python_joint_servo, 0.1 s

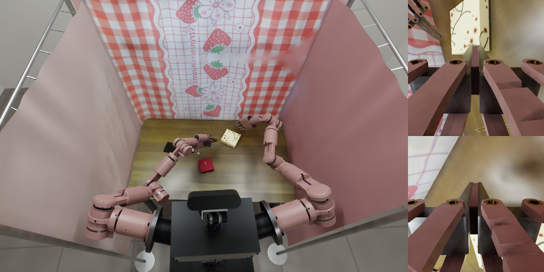R joints -39 96 144 -45 -2 68 23, 675 -219 59, 42 38 -83, -61 -56 -56, 0. L joints -125 -119 111 -69 -8 57 88, 546 -60 96, 40 -65 -64, -57 37 -73, 0. Camera -191 27 1330, 53 -1 -85, -5 -100 -1
right.servo_j([-0.683, 1.684, 2.505, -0.786, -0.038, 1.182, 0.394])
right.gripper.move(0.000)
left.servo_j([-2.178, -2.082, 1.934, -1.204, -0.134, 0.990, 1.529])
left.gripper.move(0.000)

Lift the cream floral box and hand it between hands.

right.servo_j([-0.703, 1.685, 2.504, -0.770, -0.025, 1.154, 0.383])
left.gripper.move(0.001)
